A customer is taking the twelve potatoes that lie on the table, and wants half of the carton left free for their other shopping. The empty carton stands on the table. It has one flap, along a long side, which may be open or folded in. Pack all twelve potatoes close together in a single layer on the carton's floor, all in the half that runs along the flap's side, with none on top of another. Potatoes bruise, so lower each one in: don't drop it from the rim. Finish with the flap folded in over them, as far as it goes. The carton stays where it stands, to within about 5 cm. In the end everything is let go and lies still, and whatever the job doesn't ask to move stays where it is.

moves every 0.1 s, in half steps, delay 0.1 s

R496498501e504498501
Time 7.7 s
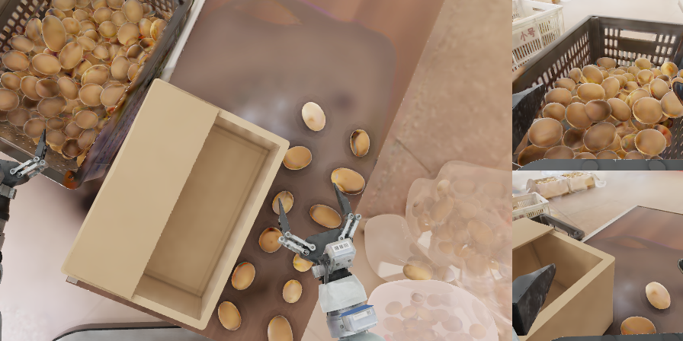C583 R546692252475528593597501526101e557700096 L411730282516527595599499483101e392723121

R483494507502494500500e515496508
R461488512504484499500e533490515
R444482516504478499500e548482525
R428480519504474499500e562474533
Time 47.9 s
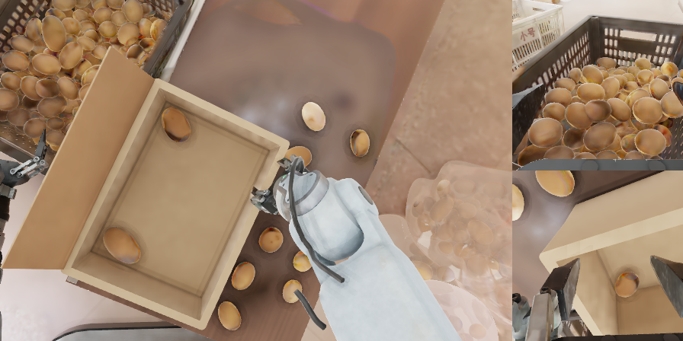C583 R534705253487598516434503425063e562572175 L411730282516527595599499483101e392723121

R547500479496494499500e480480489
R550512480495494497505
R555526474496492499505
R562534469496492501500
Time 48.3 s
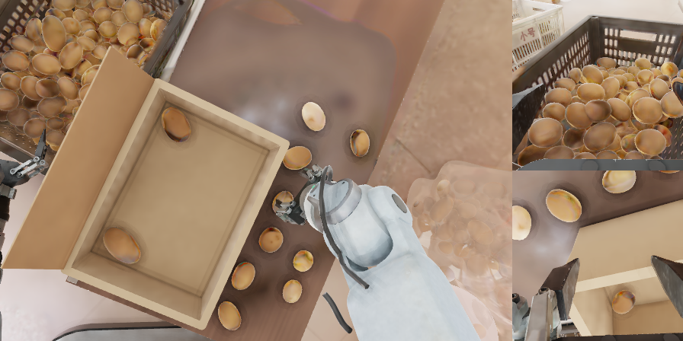C583 R544707248487598512439501421066e563572172 L411730282516527595599499483101e392723121

R543524475
R539528480496496499500e507506505
R545538477496492499500e506510511
R556548469496492499500
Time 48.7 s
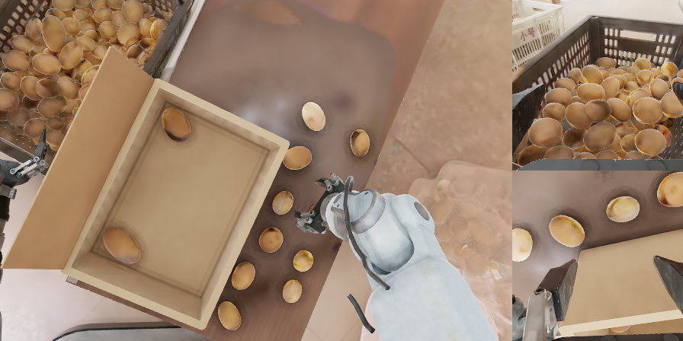C583 R553713243487599509443500418067e566574172 L411730282516527595599499483101e392723121

R541534476
R537534478496496501500
R543542477496492499500
R552552470496492499500
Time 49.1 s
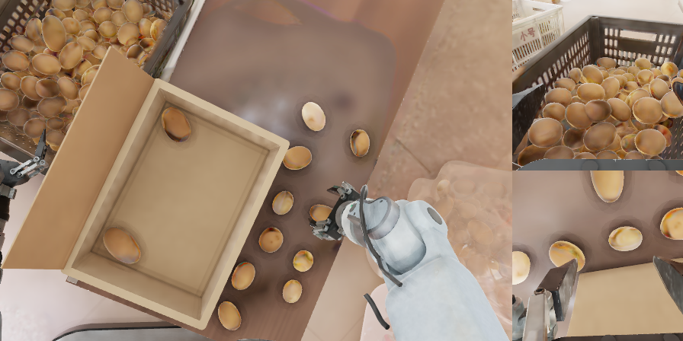C583 R562721238487599506447498415067e569577174 L411730282516527595599499483101e392723121

R537536478496494501500
R534542481496494501500e507520523
R530548485498492498500
R531552479496494499500
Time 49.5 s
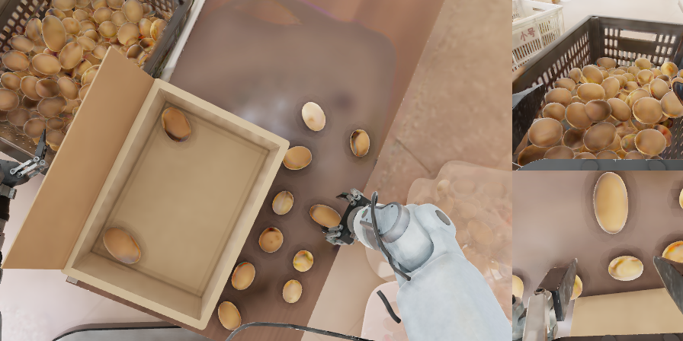C583 R569730235487599503452497413067e572582178 L411730282516527595599499483101e392723121

R524540482496494501500
R521528489
R511526494498498498500
R504524497
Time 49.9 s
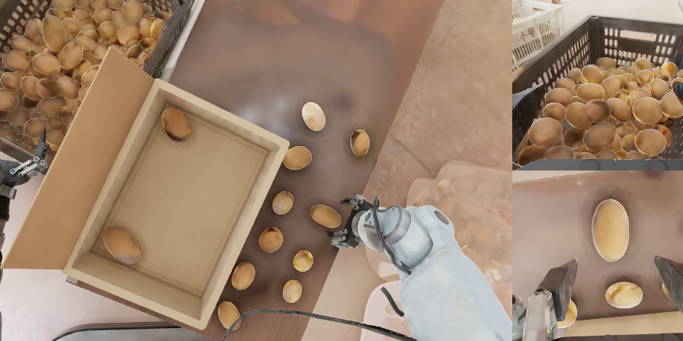C583 R573736232487599501454495411067e574586181 L411730282516527595599499483101e392723121

R500522498500496500500
R502518498
R500516500500498500500
R498514502498498500500e496508517
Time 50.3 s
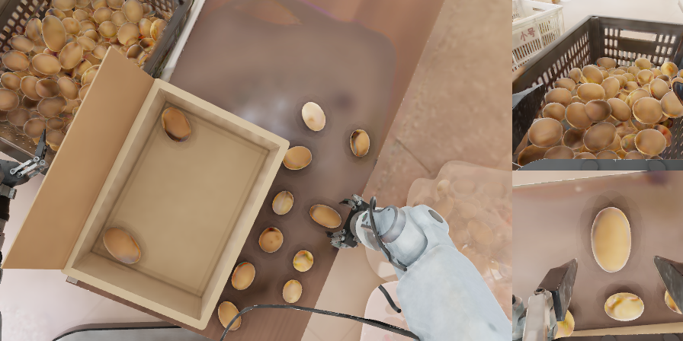C583 R573740231487599500455495411067e574588183 L411730282516527595599499483101e392723121

R500516502
R500512500500496500500
R498508500
hold
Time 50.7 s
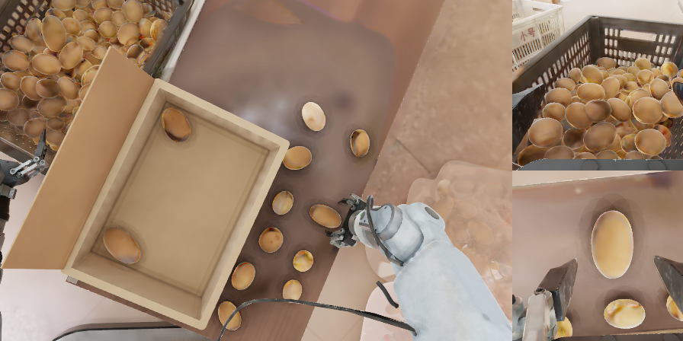C583 R573742231487599500457494410067e574590185 L411730282516527595599499483101e392723121

hold
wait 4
R498518500
R498536500500498500500
R498544498
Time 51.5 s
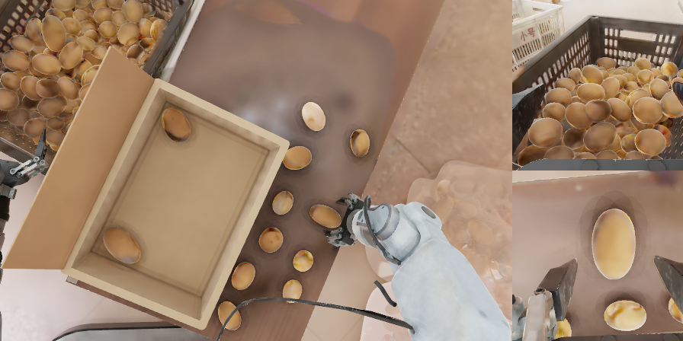C583 R572746232487599500458494410067e575592187 L411730282516527595599499483101e392723121

R496544499
R496534501500500500493
R498526500500500500493
R500512502500500500465
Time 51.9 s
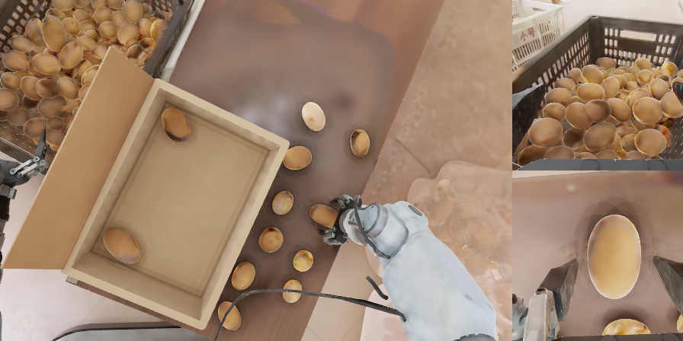C583 R571753231487599500458494409062e576596190 L411730282516527595599499483101e392723121

R502504500500500500468
R502500502500500500478
R502500502500500500488e493498507
R502500502500500500488
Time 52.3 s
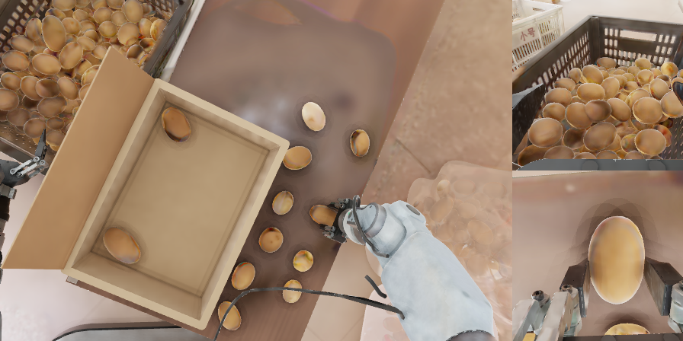C583 R571754231487599500458494409043e576597191 L411730282516527595599499483101e392723121

R502500502500500500488
R502486502
R502472502
R500446500
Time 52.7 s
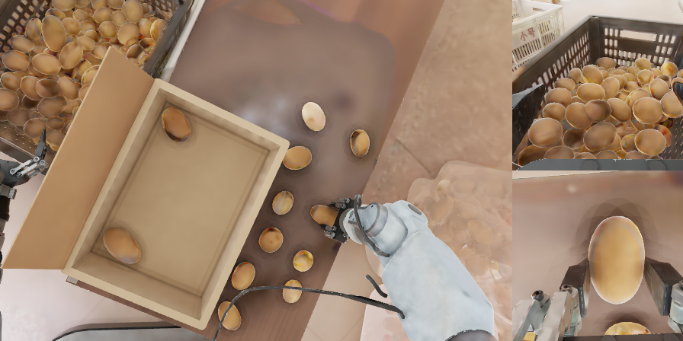C583 R572751232487599500458494409043e575595190 L411730282516527595599499483101e392723121

R498428498
R500450502
R500482502
R499500494
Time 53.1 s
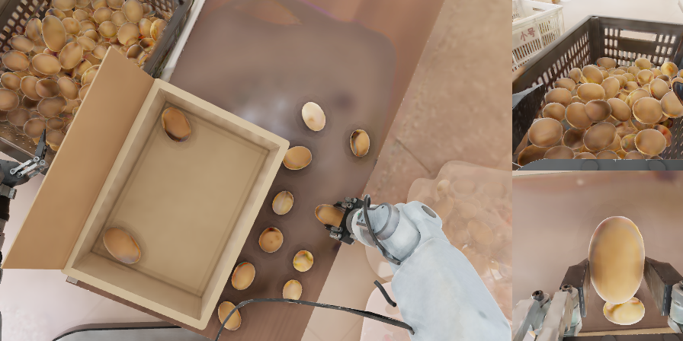C583 R572742232487599500458495409043e573589186 L411730282516527595599499483101e392723121

R499500494
R501500496
hold
hold
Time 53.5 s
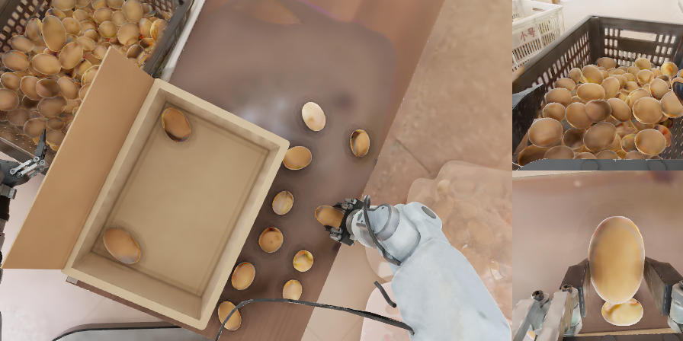C583 R572742232487599500458494409043e573589186 L411730282516527595599499483101e392723121

hold
R496478499500502500490
R494458499500504500490
R478434501502508500490
R463422497502510502490
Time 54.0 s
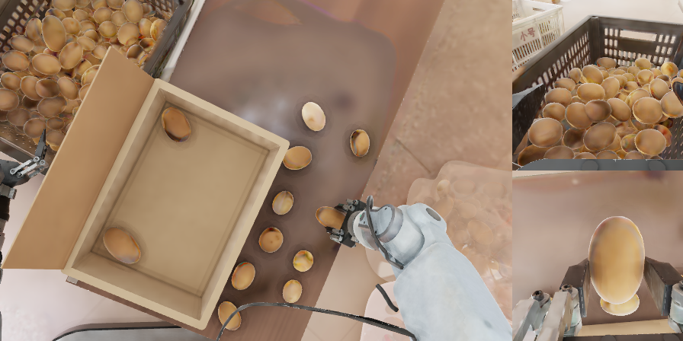C583 R570735231487599500455494411043e570583182 L411730282516527595599499483101e392723121

R437414495502508502490
R424416493502510502490e445434458
R410418493502510502490e440438460
R410422491500510502490
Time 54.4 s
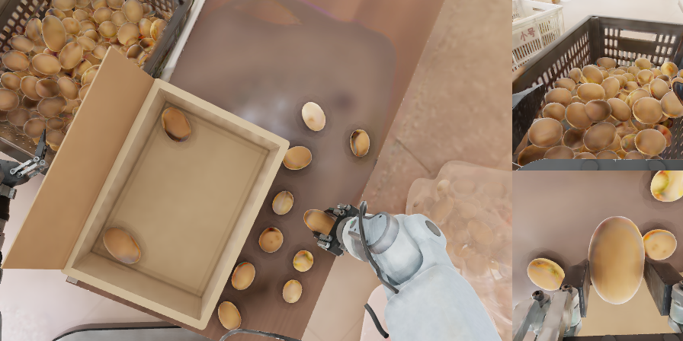C583 R556718230486599503447495415043e562572173 L411730282516527595599499483101e392723121

R402428492500508502490
R400432495502508502490
R410448495502506500490
R425464497502506500490e453474483
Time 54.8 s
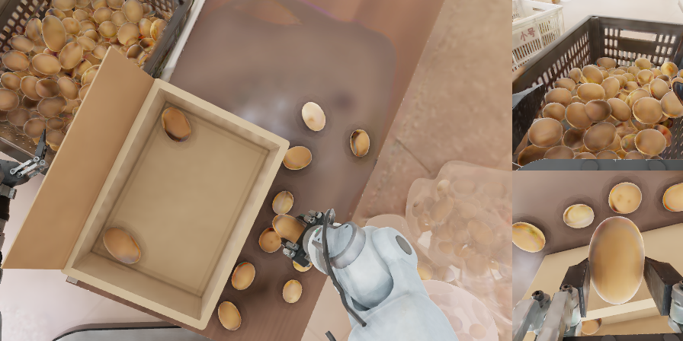C583 R537705229485599504441494419043e552564166 L411730282516527595599499483101e392723121

R429472498500506500490
R455482497
R451492499500502500490
R437498499500508500490
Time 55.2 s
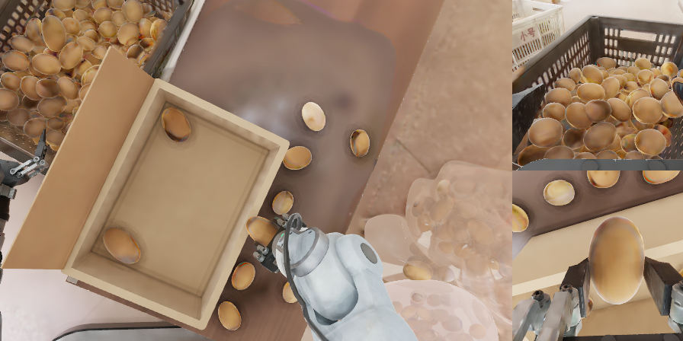C583 R526701229485599505437494422043e545560165 L411730282516527595599499483101e392723121

R423498497500506500490
R449500495e493498505
R451508497500502500490e496502515
R437516499500506502490
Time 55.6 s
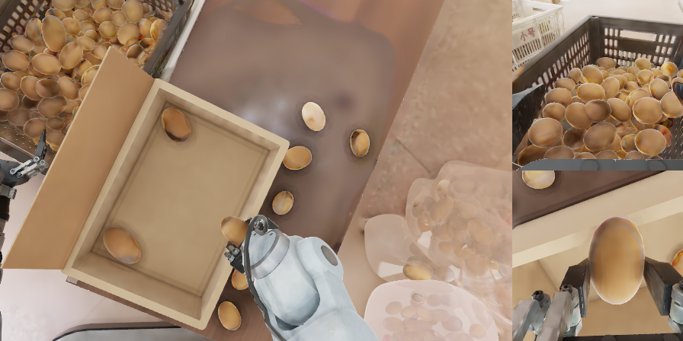C583 R515701229484599506434494425043e541559167 L411730282516527595599499483101e392723121

R426522495500506500490
R453516495
R454522493498502498490e497510531
R443528498498506500490e498516543
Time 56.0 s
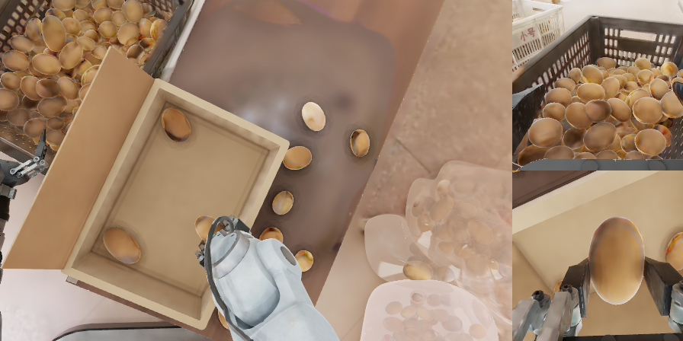C583 R504705229485599507430495429043e536560172 L411730282516527595599499483101e392723121

R428534492498504502490
R453524495
R455528495500502500490e502520542
R445536498500506500490e506528556
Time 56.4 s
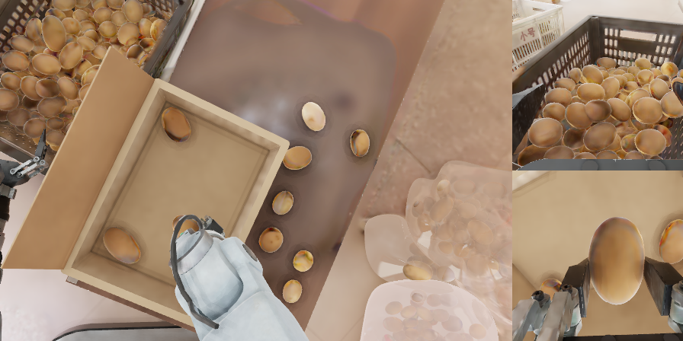C583 R493710229485599508427495432043e534562180 L411730282516527595599499483101e392723121

R432542492498504502490
R453528497
R457528498500504500490e507532549
R448536502500508500490e509542563
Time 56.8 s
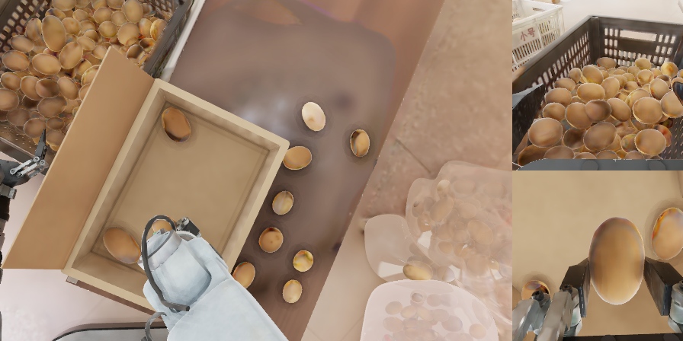C583 R484717229486599508425495435043e532567190 L411730282516527595599499483101e392723121

R430542494496506503490
R451528499
R458532502500502500490e504544552
R452542505502506500490e508560566
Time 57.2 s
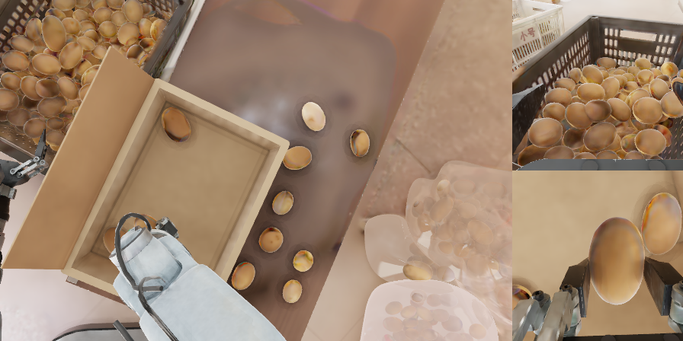C583 R474724229486599508422494437043e529575200 L411730282516527595599499483101e392723121

R435552498499508504490
R455534499
R470540504500504502490e509560549
R473556512500506500490e517578558
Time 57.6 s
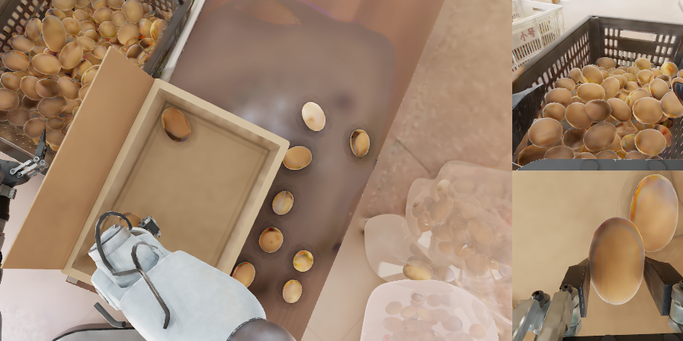C583 R466732229486599509420494441043e528585211 L411730282516527595599499483101e392723121

R470564504496506503490
R477546506
R487538508e519560532
R494534511e533566531
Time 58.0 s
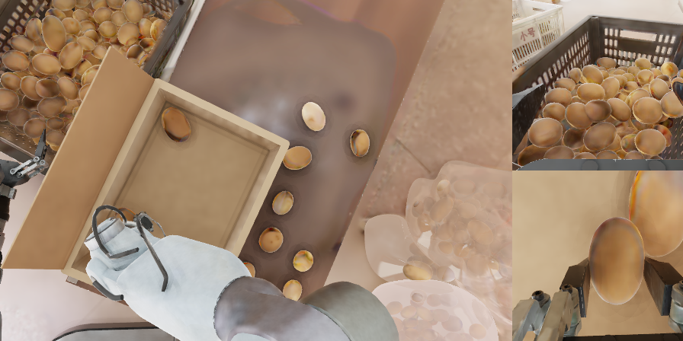C583 R462743230486599509418493443043e529596219 L411730282516527595599499483101e392723121

R490532503
R490524503
R495520507e520544515
R497512507e532546511
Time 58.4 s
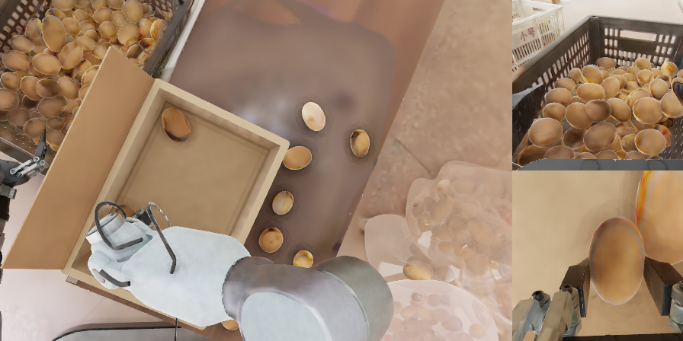C583 R461748231486599508418493443043e533605223 L411730282516527595599499483101e392723121

R494512501
R492512501
R497514505
R497514507e519538507
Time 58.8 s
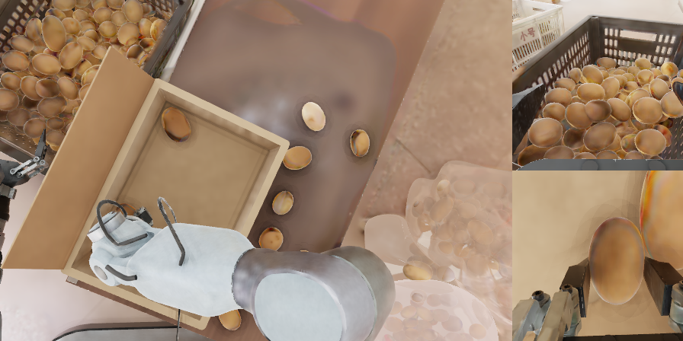C583 R461750231485599508418492443043e536611225 L411730282516527595599499483101e392723121

R499510504502502500514e525540506
R496506501500502502509
R494500501500500502507
hold
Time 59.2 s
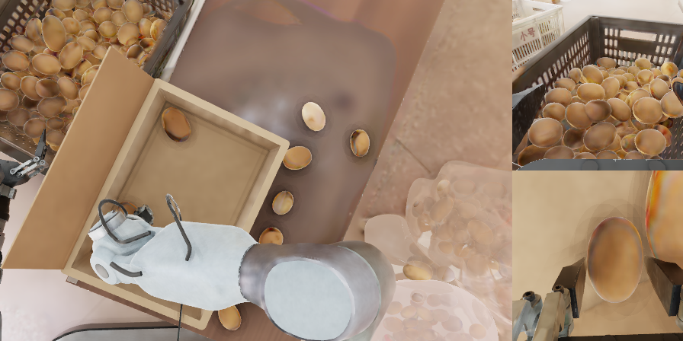C583 R461752232485599508418493444051e539615225 L411730282516527595599499483101e392723121

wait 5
R502486500
R502472500
R504442499
R506424499
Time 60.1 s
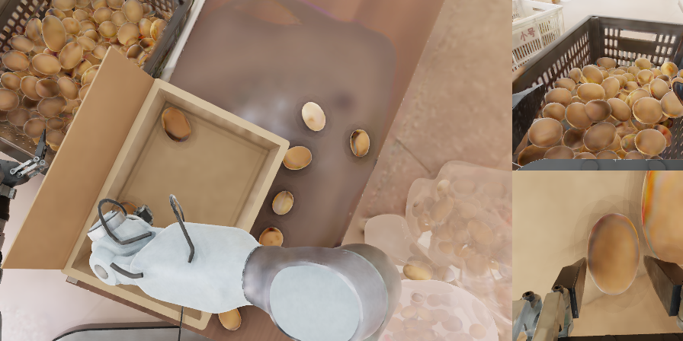C583 R461747231485599508418492444051e542611223 L411730282516527595599499483101e392723121

R529410518e556446457
R553406531502502502500e572442443
R576416547
R584430550
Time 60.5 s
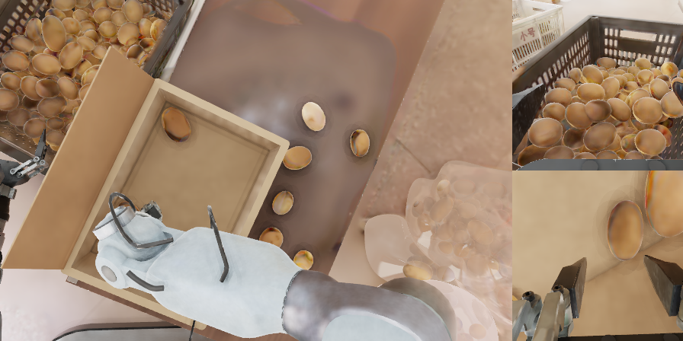C583 R470729236484598508418491444051e552602214 L411730282516527595599499483101e392723121

R578450547502504498500
R563458543e530464455
R558464538e518462459
R545474532
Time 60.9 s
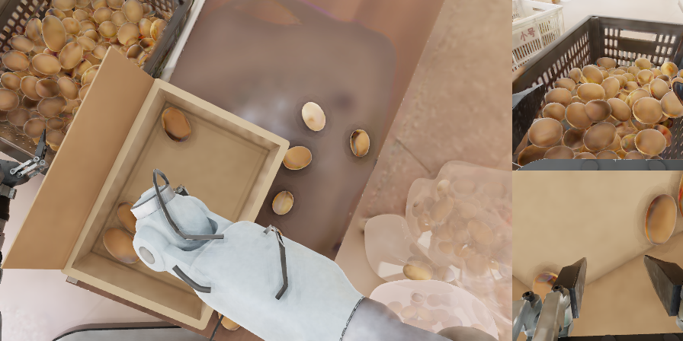C583 R484720244485598508417492445051e562597204 L411730282516527595599499483101e392723121

R545476532
R551472531
R561466542502504500500e507464463
R541476528e482450472
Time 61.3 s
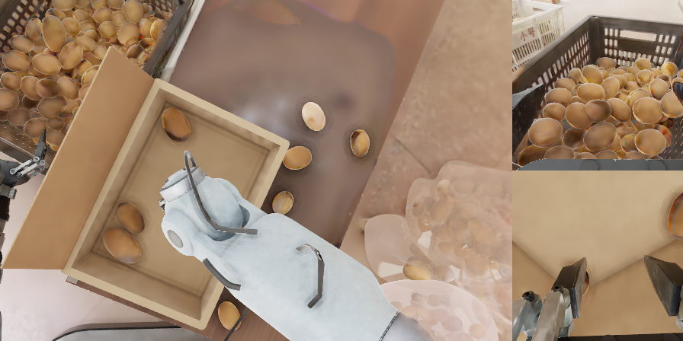C583 R492715250484598508417491445051e566593198 L411730282516527595599499483101e392723121

R547476533
R556476536
R563470543502504500500
R549478531e463450479
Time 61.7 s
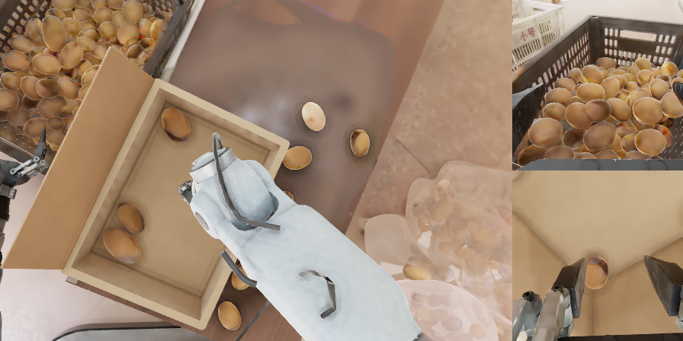C583 R502710256484598509416492446051e563586194 L411730282516527595599499483101e392723121

R549480531502504498505e467462485
R558480536500502498505
R568476547
R547482533e467474495
